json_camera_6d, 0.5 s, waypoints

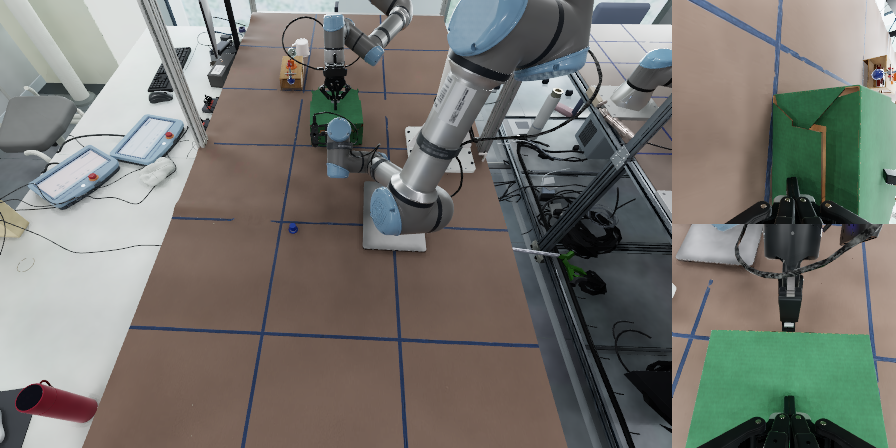R -2 -483 1426, 2 82 57, -100 3 -2, 0. L 4 -349 1420, -2 -15 99, -2 -99 -15, 0. Camera 1013, -1 -58 -82
{"right": {"position": [-0.002, -0.483, 1.426], "rotation": [0.032, 0.568, -0.822, -0.999, 0.034, -0.015], "gripper": 0.000}, "left": {"position": [0.004, -0.349, 1.420], "rotation": [-1.000, 0.026, -0.012, -0.024, -0.988, -0.151], "gripper": 0.000}}

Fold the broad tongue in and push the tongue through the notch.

{"right": {"position": [-0.002, -0.483, 1.426], "rotation": [0.031, 0.569, -0.822, -0.999, 0.034, -0.015], "gripper": 0.000}, "left": {"position": [0.004, -0.368, 1.435], "rotation": [-1.000, 0.027, -0.011, -0.025, -0.988, -0.150], "gripper": 0.000}}
